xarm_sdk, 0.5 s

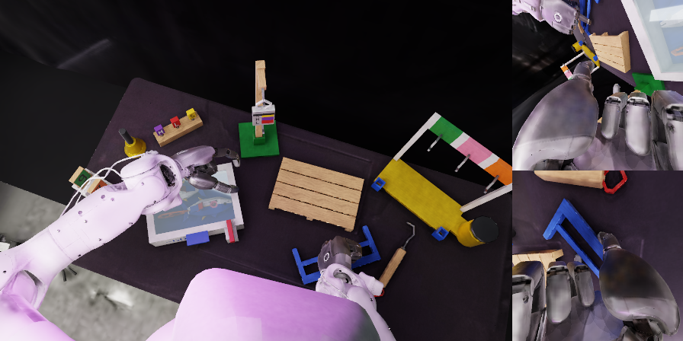R 358 -167 22, 33 -55 -77, -84 -54 3, 54, tips -58 -62 199, -55 -129 199, -27 -77 97, -7 -80 91, 11 -88 81. L 444 166 157, -2 -75 -66, 91 26 -33, 64, tips -57 59 196, -56 133 197, -27 77 97, -6 80 92, 12 87 83. Camera 179 28 1032, 32 10 -94, 28 -96 0
right.set_servo_cartesian([358.1, -166.7, 21.7, 177.4, -39.8, -55.4])
right.set_gripper_position(488)
right.move_thumb(-57.6, -62.1, 198.5)
right.move_index(-54.7, -129.0, 199.0)
right.move_middle(-27.1, -77.3, 96.5)
right.move_ring(-6.6, -80.0, 91.1)
right.move_little(11.0, -88.0, 80.9)
left.set_servo_cartesian([443.9, 165.8, 157.3, -153.5, 42.8, 124.7])
left.set_gripper_position(557)
left.move_thumb(-56.7, 58.6, 196.4)
left.move_index(-55.5, 132.8, 197.0)
left.move_middle(-27.2, 77.1, 97.1)
left.move_ring(-6.4, 80.2, 92.2)
left.move_little(12.0, 87.3, 83.1)

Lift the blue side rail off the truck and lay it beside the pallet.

right.set_servo_cartesian([358.6, -166.3, 22.0, 177.8, -39.5, -55.6])
right.set_gripper_position(668)
right.move_thumb(-62.0, -52.9, 198.6)
right.move_index(-58.4, -137.2, 198.9)
left.set_servo_cartesian([444.1, 165.9, 157.3, -153.6, 42.8, 124.7])
left.set_gripper_position(578)
left.move_thumb(-56.7, 58.9, 196.4)
left.move_index(-55.3, 132.2, 197.0)
